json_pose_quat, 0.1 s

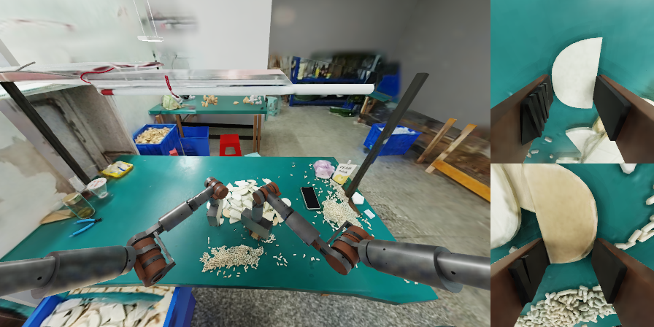R 555 -49 19, 0 1 -100, -57 -82 -1, 41. L 637 147 18, 0 -1 -100, 100 -7 0, 39. Base. Camera 150 -2 781, 79 0 -61, 0 -100 -1
{"right": {"position": [0.555, -0.049, 0.019], "rotation": [0.004, -0.955, 0.297, 0.001], "gripper": 0.041}, "left": {"position": [0.637, 0.147, 0.018], "rotation": [0.004, 0.732, 0.682, -0.002], "gripper": 0.039}, "base": [0.000, 0.000, 0.000]}

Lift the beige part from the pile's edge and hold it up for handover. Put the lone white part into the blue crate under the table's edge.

{"right": {"gripper": 0.026}, "left": {"gripper": 0.026}}
